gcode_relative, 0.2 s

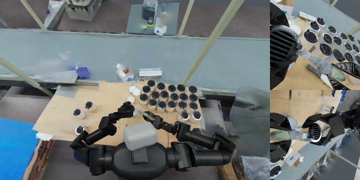R 331 -61 225, 58 72 -37, 79 -41 44, 24. L 403 45 190, 49 -55 -68, -86 -16 -49, 80. Camera 29 7 1345, 43 0 -90, -3 -100 -2

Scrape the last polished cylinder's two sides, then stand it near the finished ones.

T1 G91 G1 X0.0 Y1.2 Z0.4 A0.0 B0.0 C0.0 S0.0
T2 G91 G1 X0.0 Y0.0 Z0.0 A0.0 B0.0 C0.0 S38.6
